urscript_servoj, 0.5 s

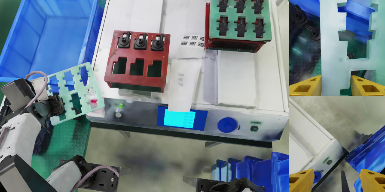R joints -31 62 71 -67 8 13, 208 -379 417, 39 -39 -83, -72 -70 -1, 54. L joints 39 73 30 -18 2 12, 218 403 204, 39 29 -87, 46 -88 -8, 32. Camera 54 6 880, 32 9 -94, 13 -99 -6
servoj([-0.5401, 1.0752, 1.2457, -1.1732, 0.1412, 0.2336]) # right
rq_move(108) # right
servoj([0.6814, 1.2661, 0.5207, -0.3202, 0.0330, 0.2160]) # left
rq_move(169) # left

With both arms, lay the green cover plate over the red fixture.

servoj([-0.2100, 1.1545, 1.2371, -1.0816, 0.2104, 0.3050]) # right
rq_move(105) # right
rq_move(255) # left
